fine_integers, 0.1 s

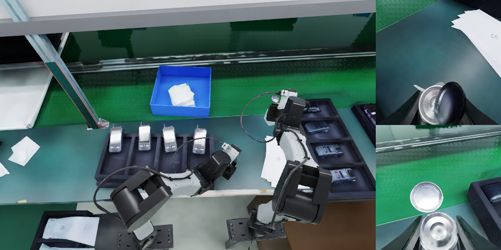R 427 -365 194, 86 -23 -45, -26 -97 0, 34. L 256 -151 88, 58 -63 -51, -73 -68 1, 35. Camera -109 39 889, 56 -3 -83, -8 -100 -2
42650,-36502,19410,25491,-3328,15644,3424,25625,-15085,8821,22306,-9665,12616,3485

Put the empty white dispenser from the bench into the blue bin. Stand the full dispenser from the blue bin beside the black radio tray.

42657,-36504,19425,25484,-3327,15652,0,25670,-14920,8311,22493,-9749,12559,0
